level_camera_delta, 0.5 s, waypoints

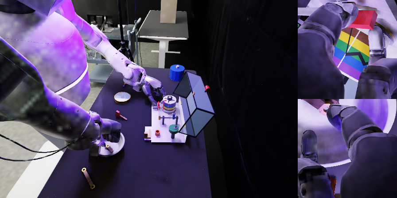R -169 602 467, 0 100 0, -74 0 -67, 24, tips -48 -75 194, -44 -109 198, -27 -77 97, -7 -80 92, 12 -87 82. L 53 629 747, 22 75 -63, 94 0 34, 20, tips -45 77 188, -44 111 193, -27 81 97, -7 82 90, 12 88 79. Camera 653, 0 63 78, 100 0 0

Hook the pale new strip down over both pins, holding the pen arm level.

R471469434508508509502i500501500 L500501498500500500499t500500500i500500500
